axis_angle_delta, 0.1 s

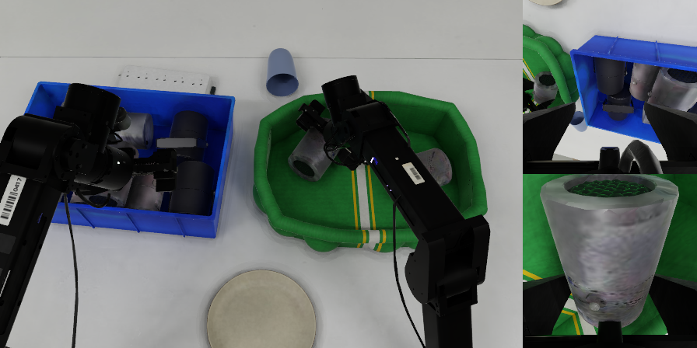R 530 -123 41, 48 15 -86, 49 77 41, 76. L 334 186 210, 34 -25 -91, 7 97 -24, 87. Camera -33 -5 862, 50 1 -86, 1 -100 -1

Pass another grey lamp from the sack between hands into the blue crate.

right position: -1.5 1.2 2.8; rotation: 0.86 -0.27 0.44 5.5; gripper: 3.4
left position: -1.0 -3.1 1.2; rotation: -0.93 0.24 0.28 5.4; gripper: 8.8
